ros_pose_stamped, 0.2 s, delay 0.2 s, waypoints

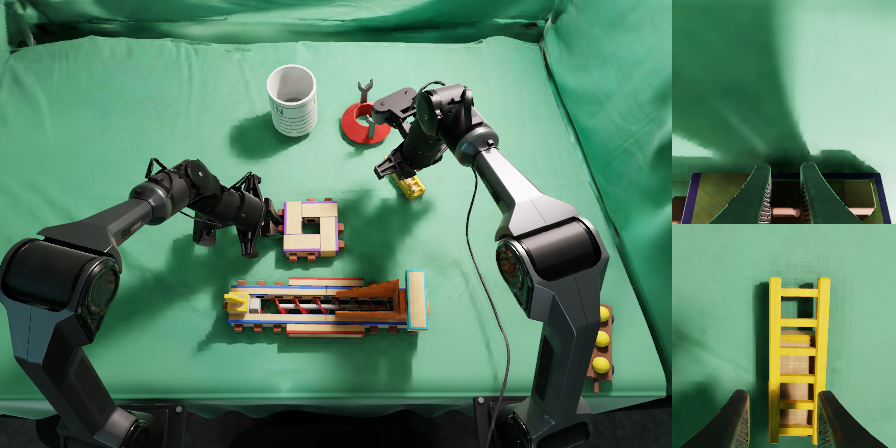R 433 -147 65, 10 8 -99, 48 -88 -2, 29. L 337 91 19, 0 -50 -87, 100 1 0, 13. Camera 0 0 851, 38 -2 -92, -2 -100 1
right_pose: {position: {x: 0.4327, y: -0.1469, z: 0.0647}, orientation: {x: -0.966, y: -0.249, z: -0.059, w: 0.024}}
right_gripper: {position: 0.0295}
left_pose: {position: {x: 0.3373, y: 0.0906, z: 0.0194}, orientation: {x: 0.681, y: 0.686, z: -0.182, w: 0.182}}
left_gripper: {position: 0.0127}

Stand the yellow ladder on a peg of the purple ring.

right_pose: {position: {x: 0.4363, y: -0.1520, z: 0.0623}, orientation: {x: -0.967, y: -0.247, z: -0.061, w: 0.019}}
left_pose: {position: {x: 0.3372, y: 0.0887, z: 0.0194}, orientation: {x: 0.685, y: 0.680, z: -0.185, w: 0.184}}
left_gripper: {position: 0.0000}
